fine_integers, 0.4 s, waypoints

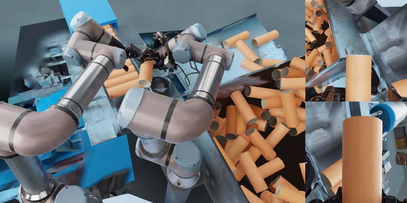R 460 -239 426, 33 62 -71, 33 63 71, 56. L 428 -179 482, -30 -57 -76, 36 67 -65, 88. Camera -317 56 1390, 50 -21 -84, -39 -92 0
45961,-23943,42595,6521,26630,10980,5631,42835,-17880,48200,-6740,-27201,9979,8759

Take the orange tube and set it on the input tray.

45956,-23945,42615,6511,26625,10975,1711,40639,-22001,42976,-6869,-27133,9972,8760
